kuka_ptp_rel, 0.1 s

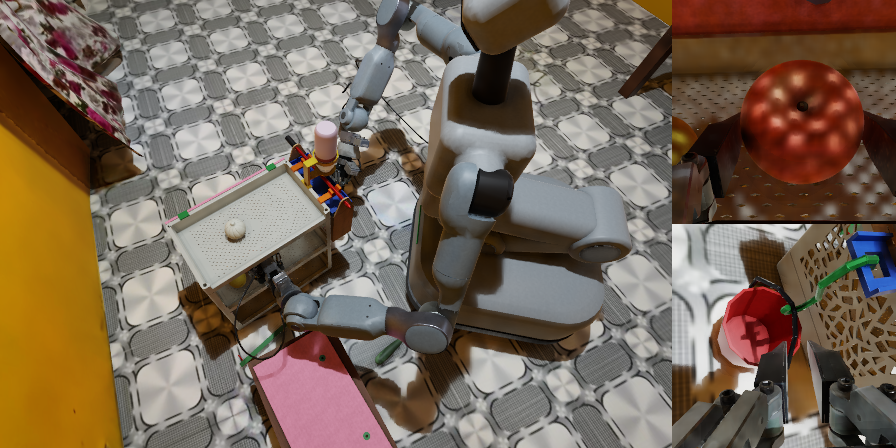R joints 14 39 -103 96 4 16 -3, 351 -84 179, 10 70 -71, 75 41 52, 15. L joints 59 -53 -17 -73 -25 -4 40, 560 226 237, 69 -64 -34, -69 -73 0, 68. Camera 208 707 1366, 9 -49 -87, -98 -18 0

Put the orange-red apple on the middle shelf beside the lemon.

R: GRIP(15.6)
L: PTP_REL {A1 -0.20, A2 -0.18, A3 0.15, A4 0.43, A5 0.12, A6 -0.23, A7 0.04}
L: GRIP(27.6)
